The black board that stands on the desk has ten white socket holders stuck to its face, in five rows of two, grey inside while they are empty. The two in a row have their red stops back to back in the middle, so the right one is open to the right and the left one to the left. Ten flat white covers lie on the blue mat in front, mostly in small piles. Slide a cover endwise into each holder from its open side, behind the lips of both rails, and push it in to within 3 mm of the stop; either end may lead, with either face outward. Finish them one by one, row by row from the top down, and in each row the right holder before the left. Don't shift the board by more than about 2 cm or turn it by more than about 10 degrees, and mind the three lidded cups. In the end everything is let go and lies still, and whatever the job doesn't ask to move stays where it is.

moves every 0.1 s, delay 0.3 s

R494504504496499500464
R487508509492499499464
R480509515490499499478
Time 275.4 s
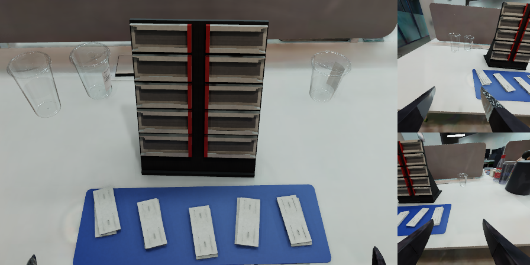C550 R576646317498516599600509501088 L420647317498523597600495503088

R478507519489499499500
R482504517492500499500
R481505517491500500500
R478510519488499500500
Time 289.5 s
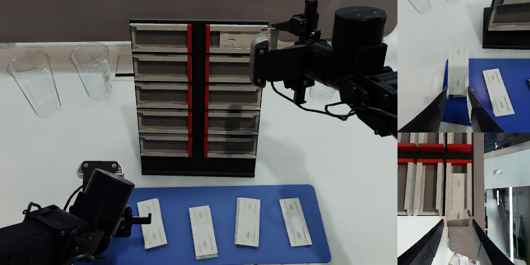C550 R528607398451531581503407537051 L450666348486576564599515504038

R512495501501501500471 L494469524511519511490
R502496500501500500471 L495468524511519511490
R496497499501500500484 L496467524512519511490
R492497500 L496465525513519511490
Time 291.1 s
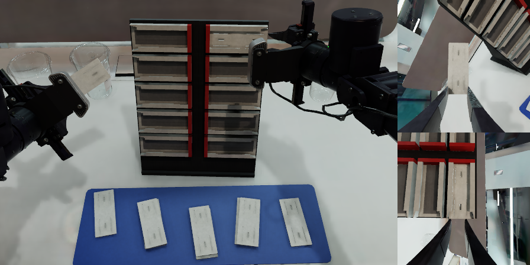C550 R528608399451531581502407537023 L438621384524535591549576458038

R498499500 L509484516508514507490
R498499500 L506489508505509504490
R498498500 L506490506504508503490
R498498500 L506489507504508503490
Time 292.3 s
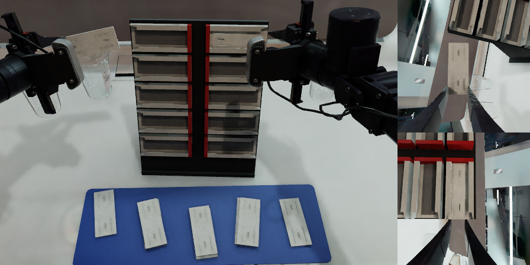C550 R527608399452531582503407537023 L442609399546525585518591463038

L503496499501503499490
L503495499
L503495499
L503495499
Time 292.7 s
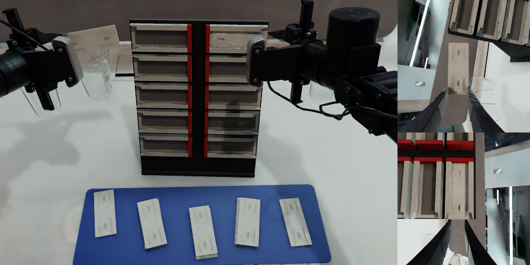C550 R527608399452531582503407537023 L442609400548525584516592463038

L503495499
L501496499
L501497500
L501498500
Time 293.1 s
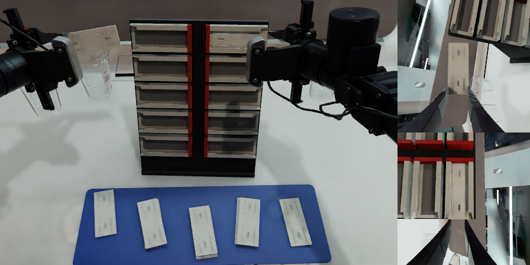C550 R527608399452531582503407536023 L443608399550525583516592463038

hold
hold
hold
R501499497498502502500 L502500499
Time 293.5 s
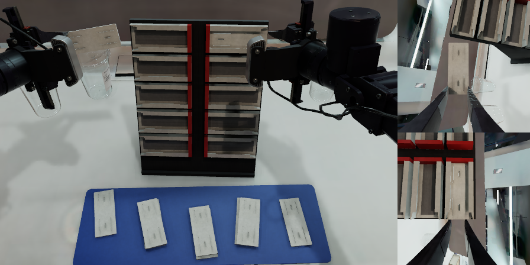C550 R527608399452530582503407536023 L443608399550524583516592464038

R504498495496505504500 L504500499501500500490
R509500488492510507529 L504500499
R513503483489514510529 L505501498
R516514479488517510516 L504500498501499501490
R521525478488520510500 L504500498
R517519486492516506500 L503500499
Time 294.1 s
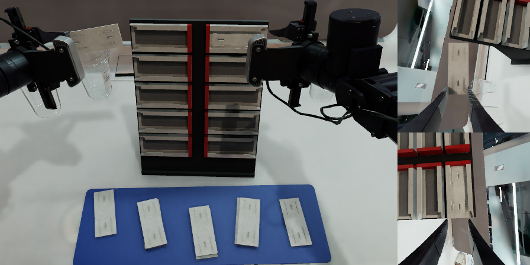C550 R527608396453532582511410542043 L444608399551523583516592465038

R516515487493515506500 L503500499
R517519482493517507500 L504500500
R516517485494515505500 L504500499
R516518485493515505500 L504500500
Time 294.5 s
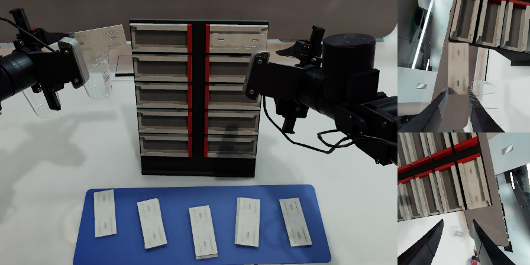C550 R530615388461539583527419551051 L446608399551523583516592465038

R518521481492517507500 L504501500
R516518484493515505500 L503500500
R516519484493516505500 L502501500
R518523480492517507500 L501501500
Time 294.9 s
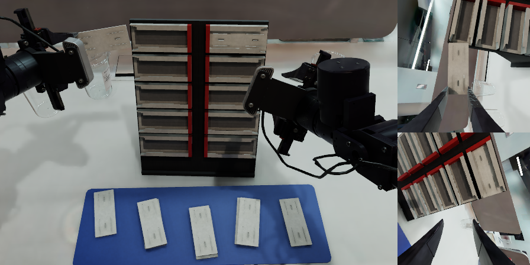C550 R532623380468544584541427555051 L448608399551523583515593465038

R516520484493515505500 L501501500
R517520484493515505500
R517523479492517506500 L500501500
R516520483493515504500
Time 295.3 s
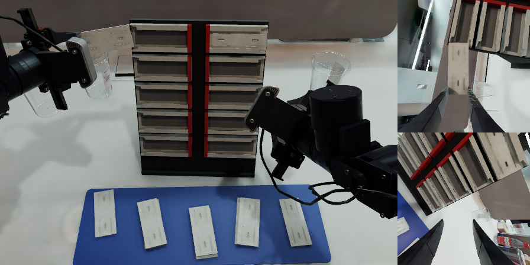C550 R534631372474550583554437555051 L449608399551523583515593466038

R517521483492515504500 L500502500
R518525479491517506500 L500503499
R517521483493515504500 L500502499
R516522483493515504500 L500502499
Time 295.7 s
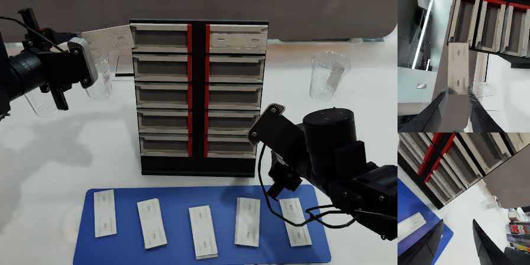C550 R535639365479556580566448554051 L449608399550523584515593465038

R517524479492517505500 L501501499
R516521483493514503500
R517521483493515503500
R517525479492517505500 L501501500
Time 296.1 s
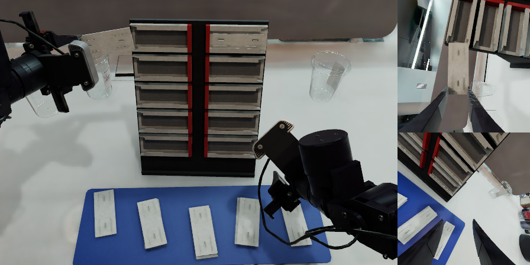C550 R537647357484562576577460549051 L449609399550523584515593465038

R516521482493515503500
R517522482492515503500 L502500500
R517524479492516504500
R517521482493514502500 L502500500
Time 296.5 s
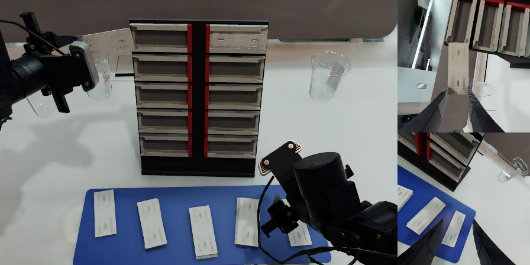C550 R539656349488569571586472542051 L449609399550523584515593466038

R515519485493513502500 L501498501500502503490
R515518487494513503500 L501496501501502505490
R514520485493513502500 L501497501500503505490
R513513490495510500500 L501501501499502504490
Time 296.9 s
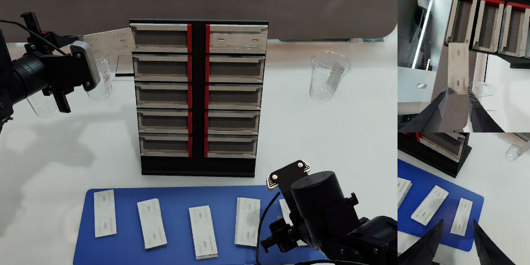C550 R541664342490575565593484533051 L449609399550523584515593466038

R512512494495510500500 L501501502499502504490
R513513495494511501500 L501501502500502505490
R513514495494511501500 L501501502500502505490
R513511497495510500500 L501501502499502504490
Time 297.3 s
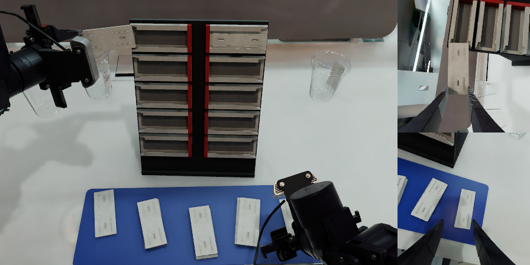C550 R542669338491579561597492524051 L450607399550525583510594466038

R512508498496508498500 L501502502499502503490
R512508499496508498500 L502501501499502503490
R512508500496509499500 L502500502500502504490
R513510500495509500500 L502499502500503505490
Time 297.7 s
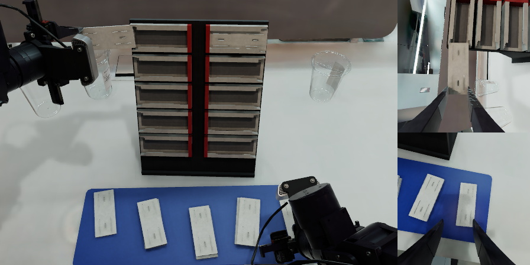C550 R542673336491583556599500516051 L450606400550527582504594466038

R512508500496508499500 L502500502500502504490
R512505499497506497500 L502501501
R512502499499504496500 L502502501
R512501500499504495500 L501502501
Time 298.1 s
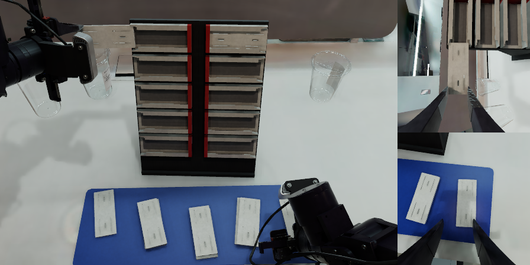C550 R542676336491585552599505510051 L450605400550530582499594466038

R512502500499503495500 L501502501
R512502500500503495500 L501502501
R510502500500503496500 L501502501
R507501500500502497500
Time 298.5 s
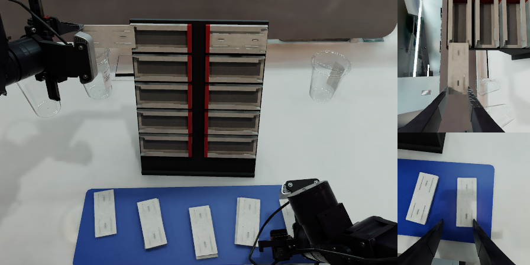C550 R542676336491586551600506508051 L450605400550530581498594466038

R504501500
hold
hold
hold
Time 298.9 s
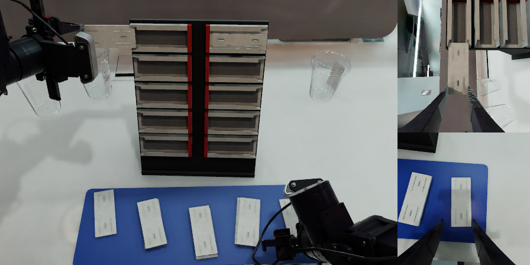C550 R545677336495586551600502505051 L450605400550530581498594466038

hold
R502503498500499500500 L503500500500501500490
R504507496500498500500 L507501500499502499490
R502507497 L508501500
R498504501 L508501499
R497501502 L508500499
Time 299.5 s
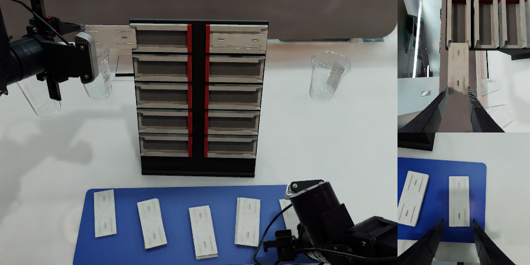C550 R546678335496586550600501505051 L451605400551530581498594466038

R497501500 L510500500
R498500500 L512500499
R497500500 L512500499
R497500500 L513499500
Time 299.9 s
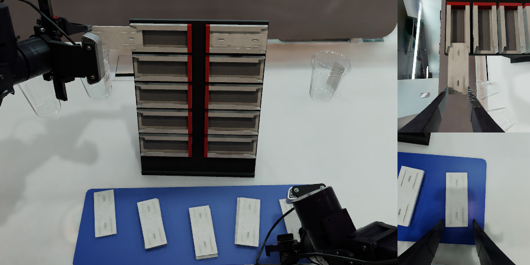C550 R547679335496586551600501506051 L454606400552531580498594465038

R497500500 L513499500
R498500500500499501475 L514500500
R499500500500499501475 L513500500500500500490
R499498500500500500487 L513500500
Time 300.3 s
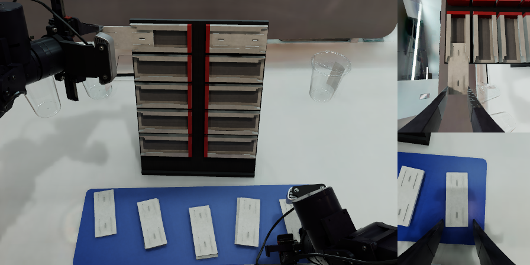C550 R547679335496586551600502506051 L459606400552531580497594465038

R500497500500500500489 L512500500
R500492500503497497489 L511500500
R501487501506494495489 L509500500
R502482503510490491490 L508500500
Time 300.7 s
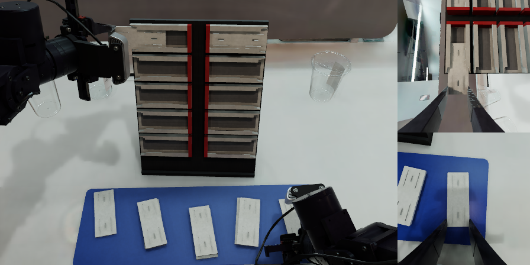C550 R546679335495586551600502507038 L465606400553531579497594465038

R503479506513488489490 L507500500
R505475514514486488490 L504500500500500499515
R507472520514486488490 L502500501500500499515
R508471524514486488490 L491501502500500499511
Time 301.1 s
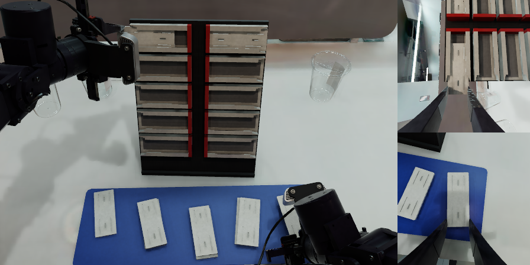C550 R546675335495582557599495516038 L468606400553531579497594465038

R509470527515486487490 L482501503
R508468529515485488490 L478500504
R507466530515485488490 L481501505
R506466529515485489490 L491501503501500500472
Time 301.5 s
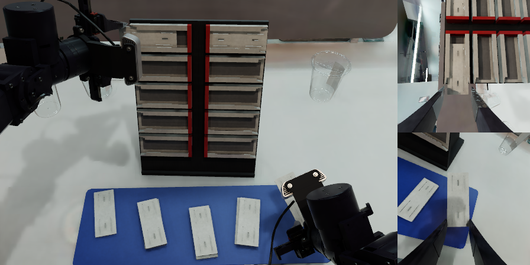C550 R548666342494572569592478532038 L468606400554531579497594465052

R506467529515485489490 L498501502501500500472
R506466529515484489490 L504499501501500500483
R505466529515484488490 L508500500
R505468528515485488490 L510500500
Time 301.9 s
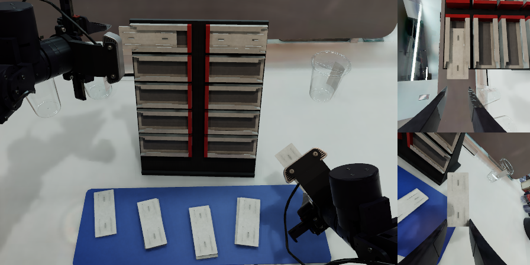C550 R551655353490561579581459542038 L462606401553531579498594465034

R505468527515485488490 L509499500
R505467528515484489490 L508499501
R503467528515484489490 L508499501
R501470529515484489490 L507499502
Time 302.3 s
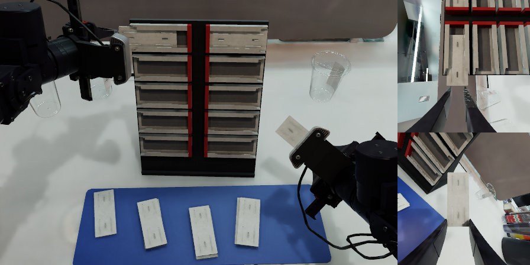C550 R554644363482549585565441548038 L465607401554531578497594465025

R500471530515484488490 L505498502
R499474529514486489490 L504498502
R498477525513488491490 L503498501
R497481520511490493490 L502499501
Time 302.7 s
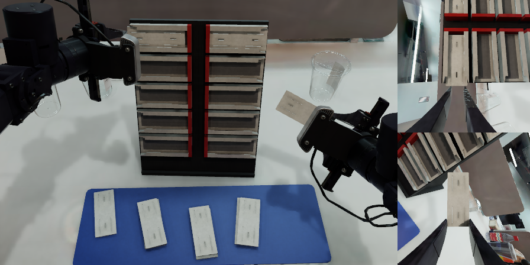C550 R555634374470537588547425547038 L469607400554531578497594465025

R498487512507493496490 L501498501
R498488510506494497490 L501499501
R499488510506495497490 L501499501
R499488511506495497490 L502499501
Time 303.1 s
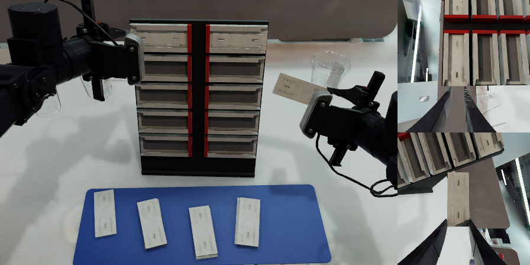C550 R554628383461529588532415542038 L470607401553531579497594465025

R499489509505496497490 L502498501
R499490508505496497490 L502499500
R499490507504496498490 L502499500
R500491508504497498490 L502499500
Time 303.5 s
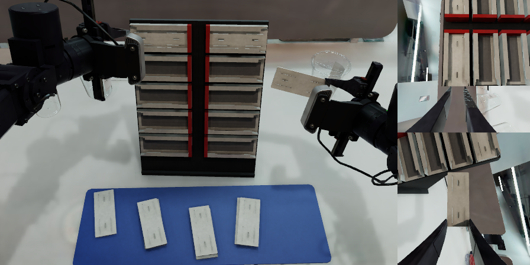C550 R553625387457526587527412540038 L470607401553531579497594465025

R500491507504497498490 L502500499
R500494505503498499490 L502499499
R500494502 L502500499
R500494501 L502500499
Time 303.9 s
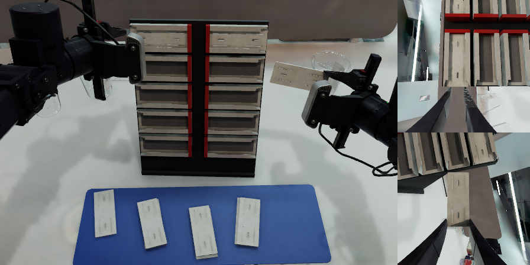C550 R553624389454524586522410537038 L470607401552530580498594466025

R500494501 L502499499
R500494501 L502499499
R500494501 L502500499
R500495501 L502500499
R500497501
